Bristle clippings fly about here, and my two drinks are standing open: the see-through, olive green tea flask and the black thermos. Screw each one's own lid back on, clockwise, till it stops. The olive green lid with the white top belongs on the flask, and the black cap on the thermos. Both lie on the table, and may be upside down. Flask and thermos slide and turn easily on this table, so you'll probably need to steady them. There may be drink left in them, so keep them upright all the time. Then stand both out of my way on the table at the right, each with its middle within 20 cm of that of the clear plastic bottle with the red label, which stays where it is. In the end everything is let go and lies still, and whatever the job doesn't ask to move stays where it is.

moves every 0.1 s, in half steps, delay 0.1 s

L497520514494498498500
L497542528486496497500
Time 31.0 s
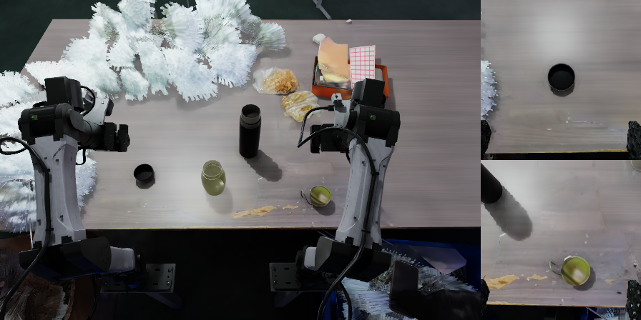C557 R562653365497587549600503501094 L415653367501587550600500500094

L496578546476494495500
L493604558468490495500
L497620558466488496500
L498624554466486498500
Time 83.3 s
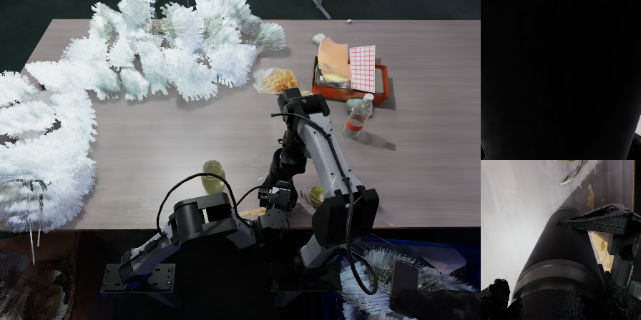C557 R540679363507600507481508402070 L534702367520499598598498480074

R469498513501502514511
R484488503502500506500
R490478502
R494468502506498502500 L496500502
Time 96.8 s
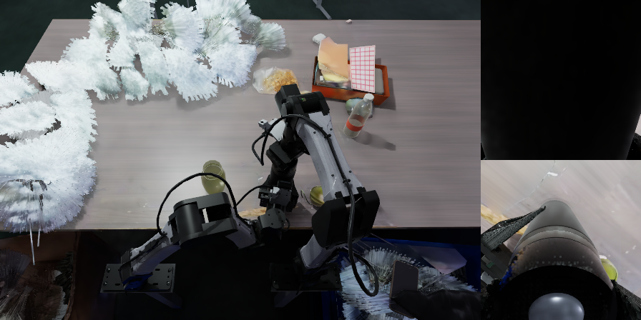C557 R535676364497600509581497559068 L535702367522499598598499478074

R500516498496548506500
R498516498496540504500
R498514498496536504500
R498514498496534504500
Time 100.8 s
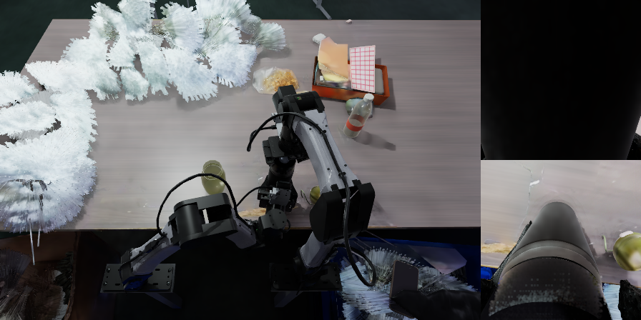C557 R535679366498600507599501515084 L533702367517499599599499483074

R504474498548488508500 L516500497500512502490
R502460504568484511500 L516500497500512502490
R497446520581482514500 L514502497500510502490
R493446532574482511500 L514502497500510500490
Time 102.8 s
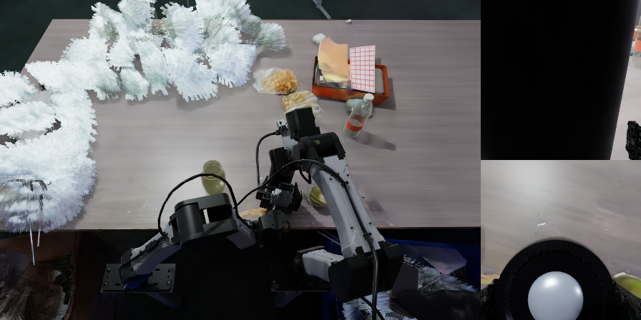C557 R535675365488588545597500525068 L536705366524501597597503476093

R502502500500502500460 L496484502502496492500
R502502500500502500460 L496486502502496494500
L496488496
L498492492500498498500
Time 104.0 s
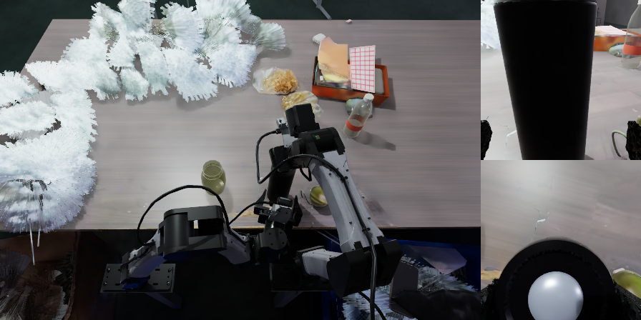C557 R536674365489590542597501524068 L533699350524502597597501476093

R531450567510516502490 L482504457504518590500
R542460588510520502490 L480512461505522602500
R561470601510526500490 L474518467505528610500
R571472609510528500490 L469520469503534614500
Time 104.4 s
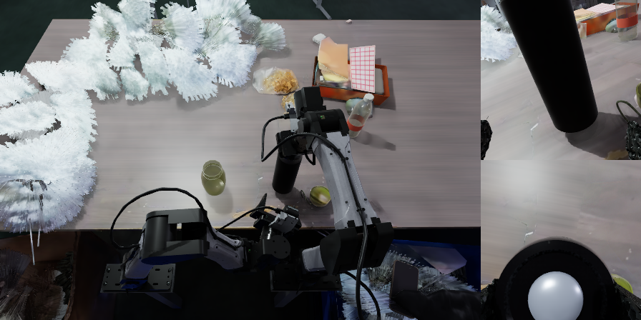C557 R542670374493591541599501514068 L531697344529509595589533470093

R583472606512528501490 L461516482495536610500
R593468602514530499490 L454510492487534606500
R602468589516530499490 L441496517476526589500
R608468581516530499490 L430482539465518572500
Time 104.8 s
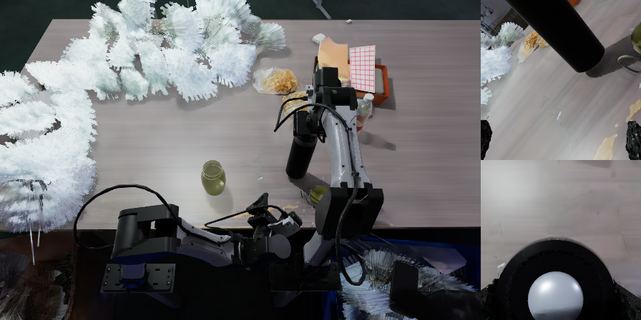C557 R557671390500592540600501497068 L528696341535525590561567458093

R615470565514530497490 L419458566454502544500
R622470556514530497490 L411446572445490523500
R624470536512532497490 L405444570438478505500
R627472520510532496490 L399448563434470493500
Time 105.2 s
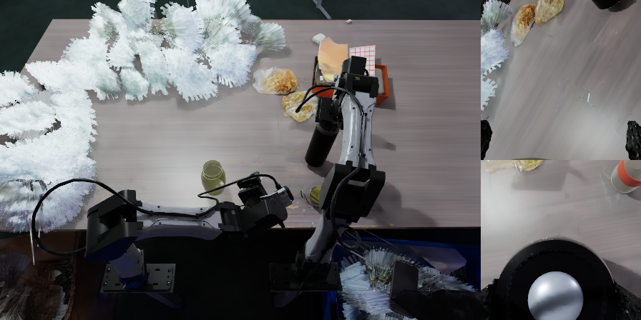C557 R577671400508590542598501479068 L519686355526546585552567447093

R624472504508532496490 L389456557429464485500
R620472494508530496490 L384460549425458481500
R609476485506528496490 L382476537419458484500
R599476481506526496490 L387496525410458488500
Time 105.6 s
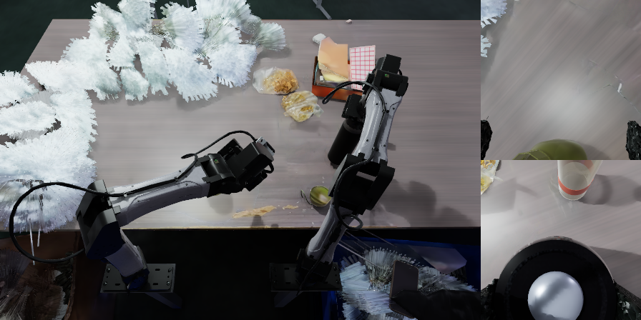C557 R598670401516590540592501462068 L504674372516566573571544445093

R575484483506520496490 L402550503398470503500
R557488487506516496490 L413592482387480515500
R532492495508510494490 L424608450385494519500
R520498501508506494490 L433598427389500517500
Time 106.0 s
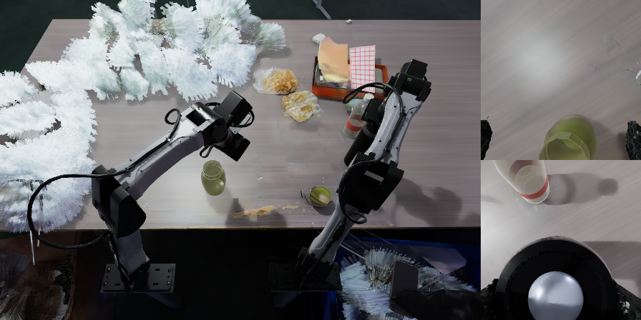C557 R612671396520591537587501451068 L490676384507589546584520449093

R510496508508502494490 L442566409411504512500
R506482510510502492490 L452538406432508509500
R503474512512500493490 L466514416454508506500
R503474512512500493490 L477504435466508502500
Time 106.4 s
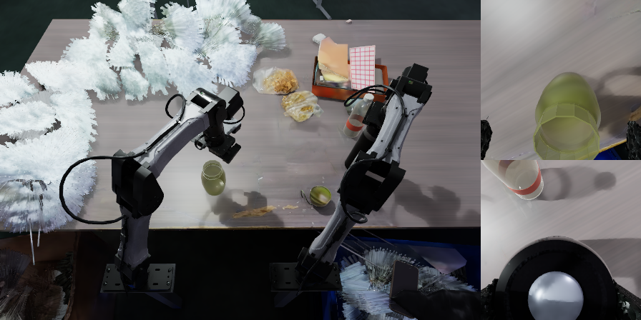C557 R613674395519591535587501450068 L484687379501599513584506446093

R503474512512500493490 L480504451474504503500
R503474512512500493490 L480502457478504503500
R502474510510500492490 L480502461480504503500
R502474506508502494490 L480502461480502505500
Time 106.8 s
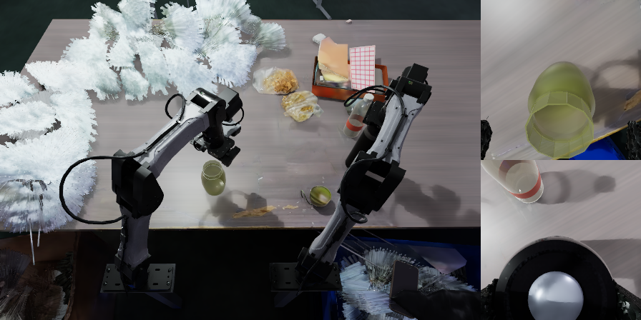C557 R614674396520591537587501450068 L484687377502600509583503445093

R500474500508502494490 L480502465482502505500
R500476500506502496490 L483500471486502503500
R500476498506500496490 L489500479490502504500
R500478500504500496490 L493500488
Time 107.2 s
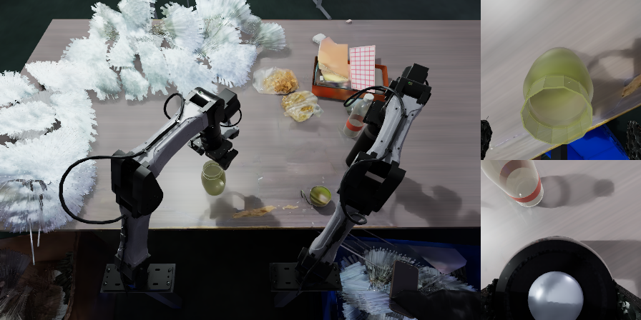C557 R614674397521590538586501449068 L482687373501600502583500444093

R500484502 L496500494
R502488502
R502490502
R502490502
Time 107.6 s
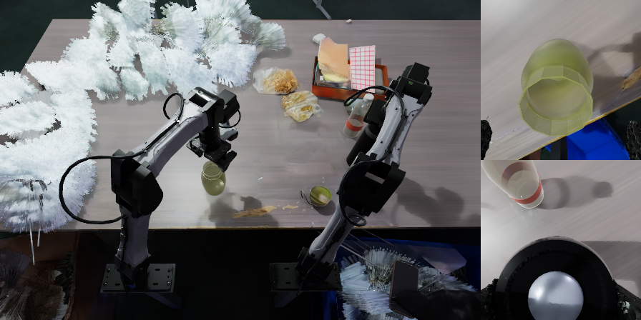C557 R614672396522589539586501449068 L481687372500600500582500443093

R502492502
hold
hold
R498506498
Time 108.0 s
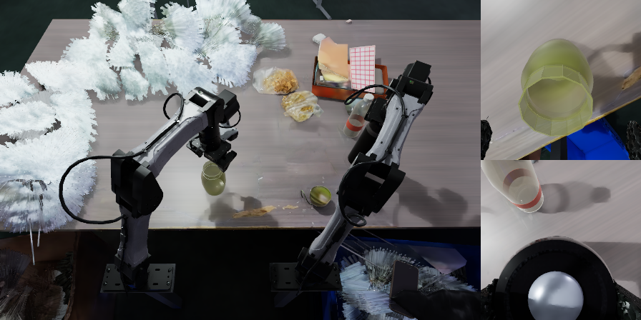C557 R614671397523589541586501449068 L481687372500600500582500443093

R498506498
R498506498
R498506498
R498506498
R498506498
R498506498
R498512500 L500512502
R498518500 L500524502
R498528498 L500544502
R498536500 L500552506
R500530502 L502544508508498494500
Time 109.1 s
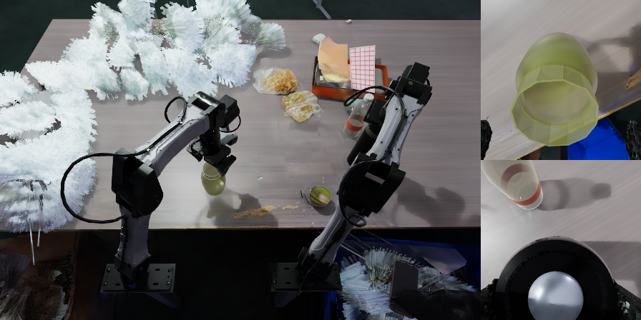C557 R614673396522590539586501449068 L480693370497600496582500443093

R504518506 L503530512512498493500
R502518508 L505508516516498491500
R504518508 L505494516516498491500
R504516508 L505486516514498491500
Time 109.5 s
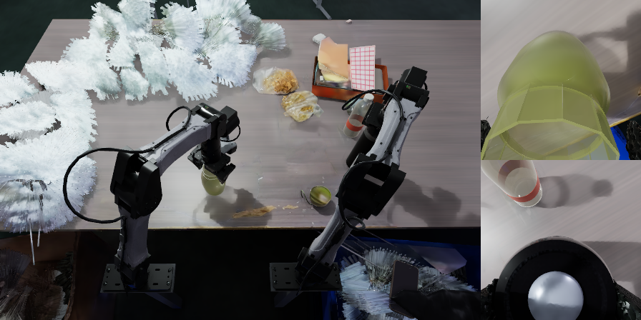C557 R613675396523589540586501449068 L479702369497600494582500443093

R502516506 L503484514512498493500
R502516506 L501484512510498494500
R502516506 L500484510510498494500
R500516504 L500484508508498494460
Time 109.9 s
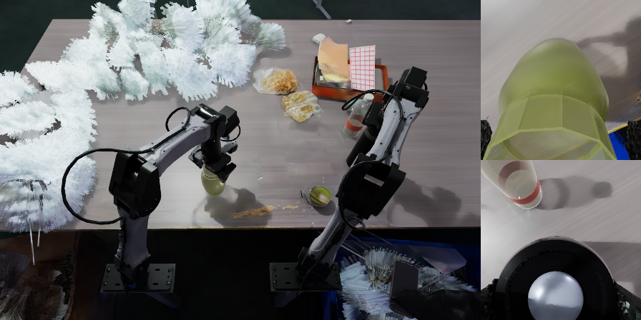C557 R614675396523589540586501449068 L480702370498600496582500443093

R500516502 L498484508508498494460
R498516500 L500484506508498496460
R498516502 L500486506506498496460
R498516500 L502486504506498496460
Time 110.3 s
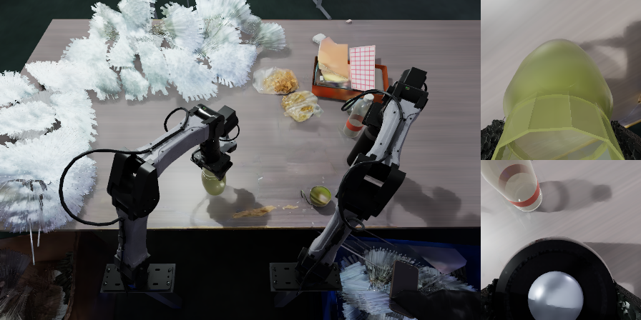C557 R614675397524588541586501449068 L480702371499600498583500444071

R498514500 L502488504504500498460
R500512500496500502527 L500492502
R500510500496500502527
R498508500496500504523
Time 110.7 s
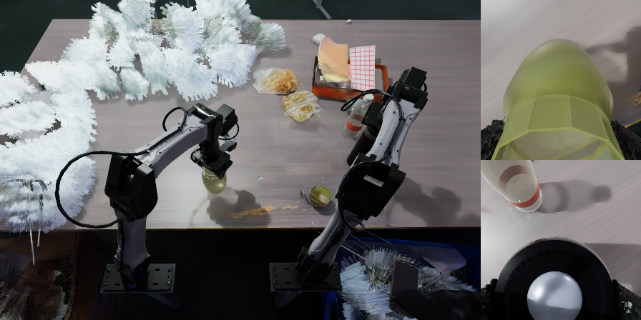C557 R614674397524587542586501449081 L480700371501600500583500444071

R494512492494500506500
R491510488492500506500
R491506486492500506500 L500496500
R483496473492500506500 L500484500
R478482463492500506500 L500472502
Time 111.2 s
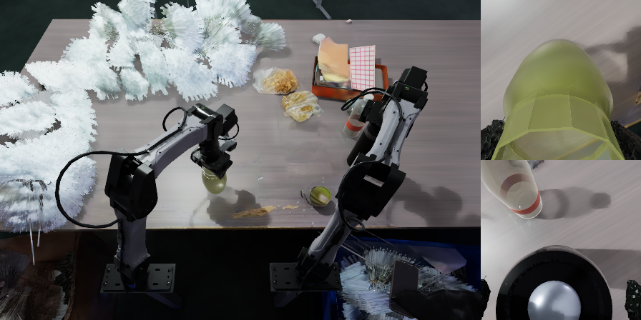C557 R615674398525586544586501449093 L480700371501600500583500444071

R466466446492500506500 L490462506500496500490
R457454432490500508500 L476462505498492502490
R451456424488500507500 L450478510494484504490
R452468422486500509500 L431488513494478504490
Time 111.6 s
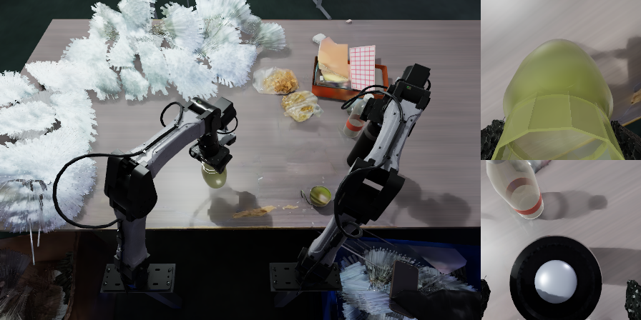C557 R613667395527585546586500449093 L479695374502600503584500445071

R446496417480496509500 L419496518494474504490
R438520411472492507500 L417496520496474502490
R418560402459486510500 L419500516496474502490
R405584399453478510500 L421504514496474502490
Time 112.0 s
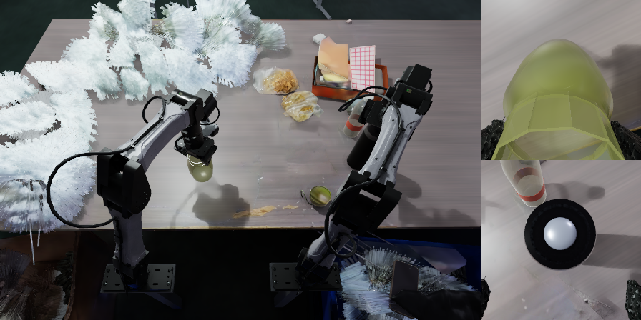C557 R607663387526585545587500450093 L467693379502600502591500458071

R398608407451474514500 L436514507494480502490
R398618417451474518500 L448522504494484502490
R401620425453476520500 L470530497496490502490
R403618429455480522500 L488536497
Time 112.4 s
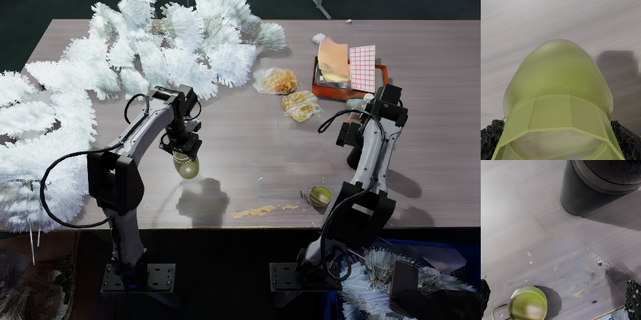C557 R591679376516594531592497462093 L456695382501600500595500469071

R410610422459484522500 L500532500
R412600416461488522500 L504526504
R426590418465494520500 L504516504
R439584427467498519500 L502510504
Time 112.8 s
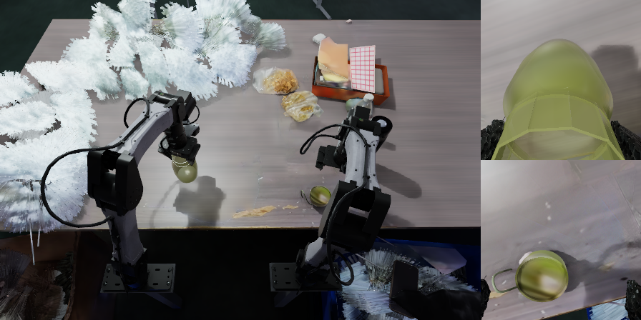C557 R578697367506599514596498472093 L454699381500600499595500470071

R460572446473502515500 L502506500
R474560461477504513500 L502504500
R481538471483504511500 L500504498
R481524473483504511500 L500506498
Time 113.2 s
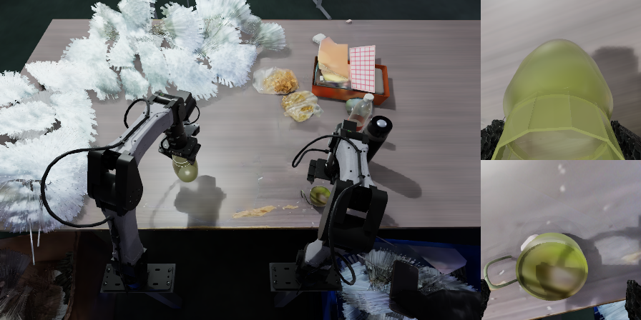C557 R574707362504600508596499473093 L455699382500600500595500470071

R481520469481502511500 L500504498
R481518467479502511500
R480518465479502511500
R480518463477502511500
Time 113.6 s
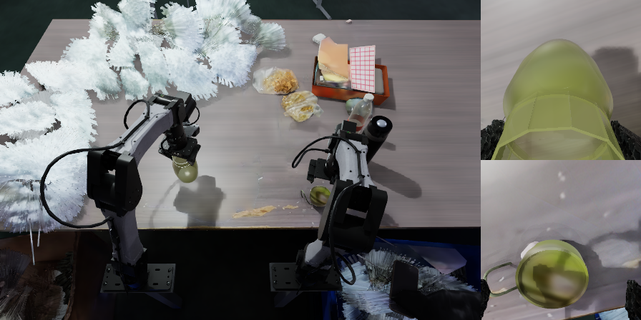C557 R574707363504599509596499473093 L455700381501600500596500471071

R482516465479502511500
R486514465482502509500
R487506467484502507500
R491502472488500505500
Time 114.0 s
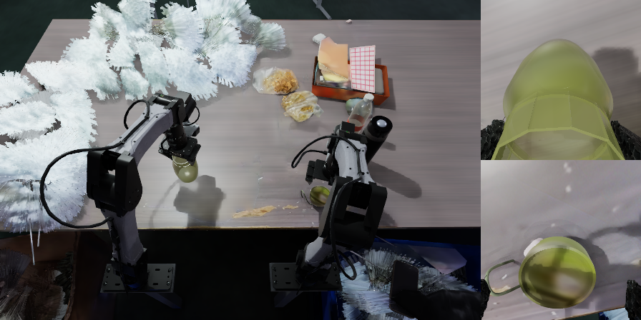C557 R572709362501600506596501472093 L455700382501600501596500471071

R495502480490500504500
R499500488
R500500494
hold
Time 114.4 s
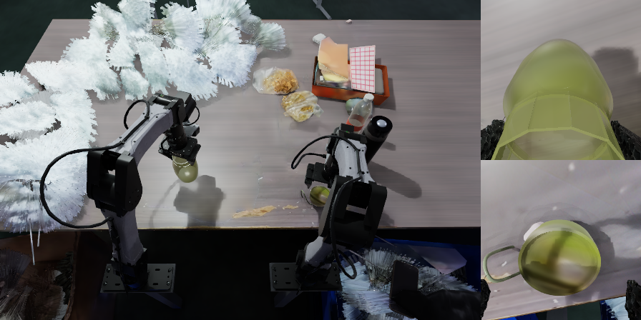C557 R571710359499600500596501472093 L455700382501600501596500471071

R502498502
R504498504
R504498504
R504498504
R502498504
R502498504
R502498504
R502498504
R504510506 L500502500500500500523
R504522506 L500502500500500500523
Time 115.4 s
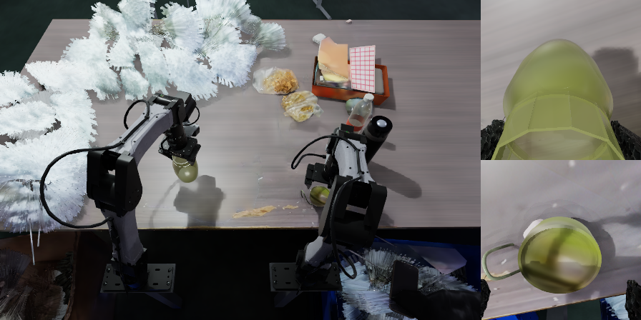C557 R571710358499600500596501472093 L455700382501600501596500471072

R504542506502500498500 L500500500500500500521
R504560506504502498500 L500506500
R504566506506502496500 L500502500
R505562512508502496500 L500492500
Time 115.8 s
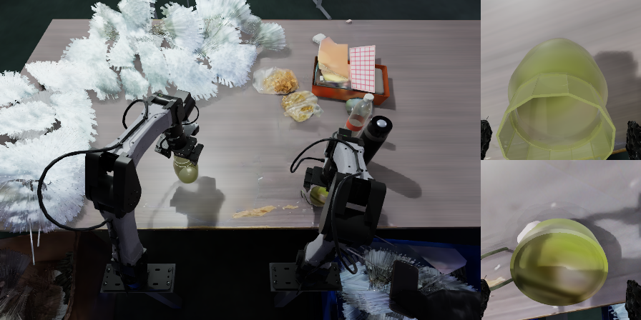C557 R571715357498600498596501472093 L455699382501600502596500471093

R505546518510502496500 L500468500
R507536518510502496500 L500444500
R505522516508502496500 L500438498
R503516512506502496500 L497448488490500504500
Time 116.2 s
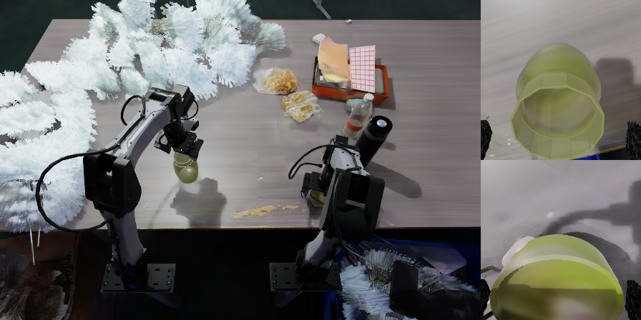C557 R571722357499600499596501472093 L455692384502600506596499471093

R504510510506502498500 L493478482484500505500
R502510506 L493502482482500505500
R500510504 L495520484482500505500
R500510504 L498524490484500505500
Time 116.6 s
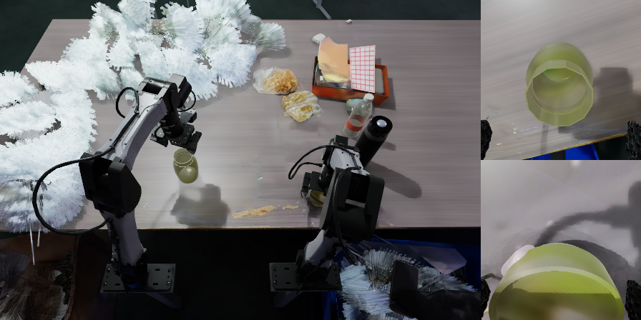C557 R571723358499600500596501472093 L455684383503600507596500471093

R502506504502502498460 L510512504496494494500
R502502506502502498460 L519498517507488482500
R500502502502502500460 L534468534526478465500
R500502500500500500460 L550442548540470448500
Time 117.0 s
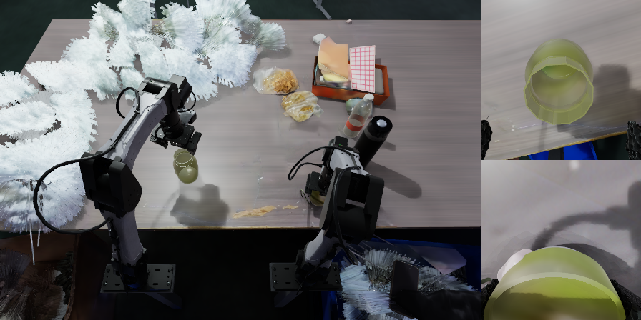C557 R571723359499600502596501471070 L455685383503600506596498474093

R500500500500500500460 L560406553553468432500
R500502498500500500460 L565380559560468423500
R500494500 L572370555558472413500
R500486500 L576370552554478408500
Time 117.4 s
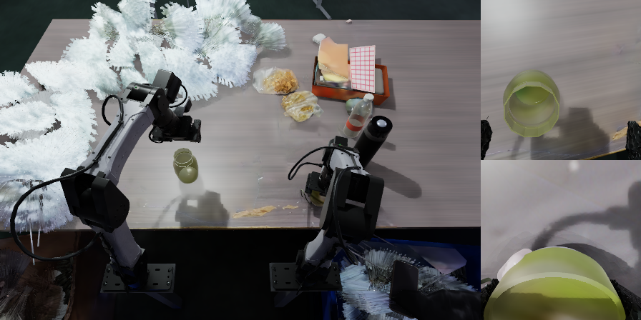C557 R571723359500600502596501471070 L461674387526592530596477487093

R498462500 L580376538545488402500
R498436502 L583374528541496398500
R487420523512496505490 L582388508531506395500
R476410543526492507490 L581398490523516393500
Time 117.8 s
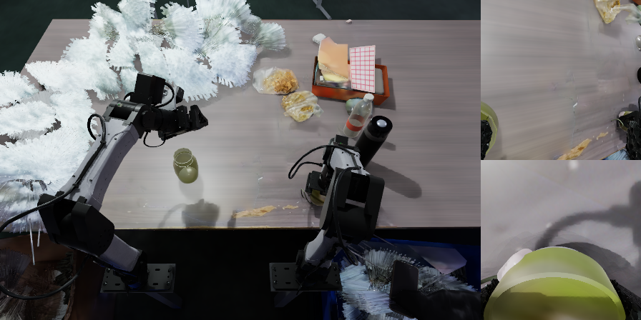C557 R571721359499600501596501471070 L469663388555569548581442491093

R449418570543486514490 L572428465509526396500
R426428593557478521490 L563448445501536400500
R407428614571472525490 L546474422490542411500
R398426627581468530490 L532490405486546419500
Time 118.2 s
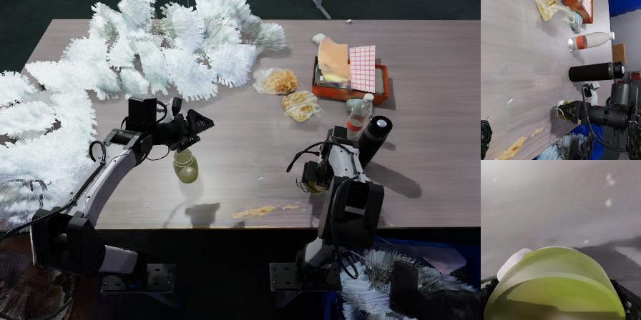C557 R565714368492598517597511478070 L478664382581540542547412495093

R386418617583464534490 L513496392485548431500
R379408613584458536490 L501504384487548439500
R367398596586452538490 L490504377488546451500
R360388584588448540490 L484510373490546459500
